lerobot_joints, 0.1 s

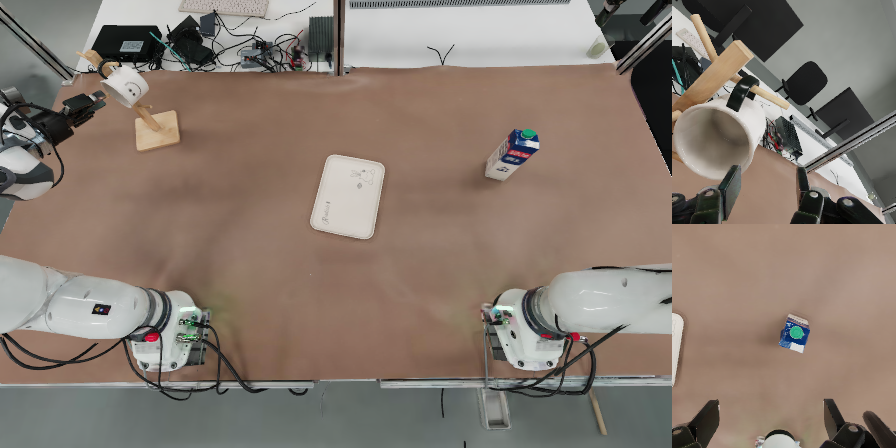R joints -5 -5 3 -84 1 77 -4, 503 -532 549, -6 1 -100, 6 -100 -1, 84. L joints -9 0 46 -140 -100 112 91, 559 681 310, 84 -51 -20, -21 -63 75, 46. Camera -51 20 934, 35 0 -94, 0 -100 -1
{"right_j1.pos": -4.8, "right_j2.pos": -4.6, "right_j3.pos": 2.6, "right_j4.pos": -84.3, "right_j5.pos": 1.0, "right_j6.pos": 76.9, "right_j7.pos": -3.7, "right_grip.pos": 99, "left_j1.pos": -9.1, "left_j2.pos": 0.0, "left_j3.pos": 46.2, "left_j4.pos": -139.6, "left_j5.pos": -99.7, "left_j6.pos": 112.1, "left_j7.pos": 90.7, "left_grip.pos": 54}

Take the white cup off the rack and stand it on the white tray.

{"right_j1.pos": -4.8, "right_j2.pos": -4.6, "right_j3.pos": 2.6, "right_j4.pos": -84.3, "right_j5.pos": 1.0, "right_j6.pos": 76.9, "right_j7.pos": -3.7, "right_grip.pos": 100, "left_j1.pos": -7.2, "left_j2.pos": 7.0, "left_j3.pos": 46.8, "left_j4.pos": -138.1, "left_j5.pos": -105.9, "left_j6.pos": 103.4, "left_j7.pos": 94.2, "left_grip.pos": 54}
